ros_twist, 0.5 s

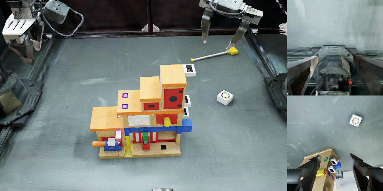R 19 -174 215, -17 24 -96, -44 -89 -14, 55. L -4 317 209, 0 0 -100, -100 0 0, 59. Camera -562 8 586, 72 3 -70, 1 -100 -3

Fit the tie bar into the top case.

right_twist: {linear: {x: 0.095, y: -0.072, z: -0.046}, angular: {x: 0.09, y: 0.15, z: -0.26}}
right_gripper: {position: 0.054}
left_twist: {linear: {x: 0.000, y: 0.000, z: 0.000}, angular: {x: 0.00, y: 0.00, z: 0.00}}
left_gripper: {position: 0.059}
